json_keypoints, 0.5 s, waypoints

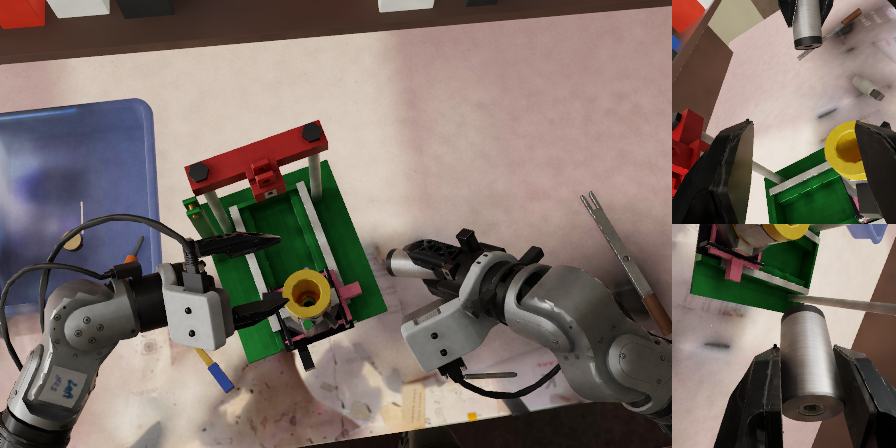R 259 -72 201, 44 52 -74, 64 40 66, 28. L 262 67 205, 21 -93 -29, -85 -3 -52, 55. Camera 107 22 899, 27 -3 -96, -9 -100 0
{"right": {"points": [206.8, -134.6, 289.3, 243.7, -81.9, 185.2, 274.2, -62.8, 216.8]}, "left": {"points": [236.5, 178.7, 240.0, 229.9, 65.5, 185.7, 294.3, 68.1, 224.7]}}

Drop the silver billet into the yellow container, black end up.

{"right": {"points": [214.1, -78.5, 279.4, 259.9, -6.6, 194.4, 274.5, -3.0, 207.6]}, "left": {"points": [238.5, 165.6, 237.7, 233.5, 53.3, 181.8, 296.5, 55.6, 220.6]}}
